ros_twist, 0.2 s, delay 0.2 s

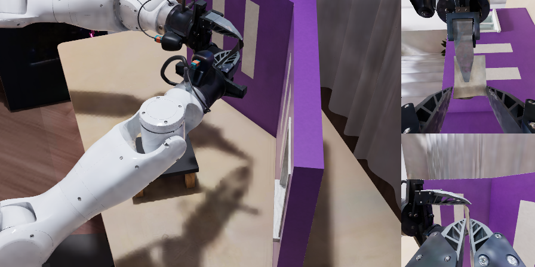R 586 -22 295, 75 66 0, 66 -75 0, 5. L 606 8 294, 53 -85 0, 0 0 -100, 54. Camera 196 -908 1033, 24 67 -70, 94 -34 1

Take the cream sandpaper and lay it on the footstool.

right_twist: {linear: {x: 0.001, y: -0.002, z: 0.000}, angular: {x: 0.00, y: 0.00, z: 0.00}}
right_gripper: {position: 0.000}
left_twist: {linear: {x: -0.001, y: 0.000, z: -0.001}, angular: {x: 0.00, y: 0.00, z: -0.01}}
left_gripper: {position: 0.070}
